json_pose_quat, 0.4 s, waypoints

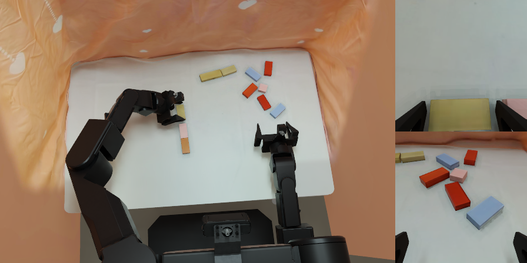R 437 -228 55, 93 0 -37, 0 -100 1, 99. L 527 95 26, 4 -69 -72, -100 -8 2, 66. Camera 79 51 1198, 30 -1 -95, -7 -100 -1
{"right": {"position": [0.437, -0.228, 0.055], "rotation": [0.003, 0.828, 0.004, 0.560], "gripper": 0.099}, "left": {"position": [0.527, 0.095, 0.026], "rotation": [0.259, 0.682, -0.629, 0.268], "gripper": 0.066}}

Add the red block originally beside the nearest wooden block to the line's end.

{"right": {"position": [0.437, -0.229, 0.053]}, "left": {"position": [0.548, 0.045, 0.064], "rotation": [0.239, 0.723, -0.578, 0.294], "gripper": 0.049}}
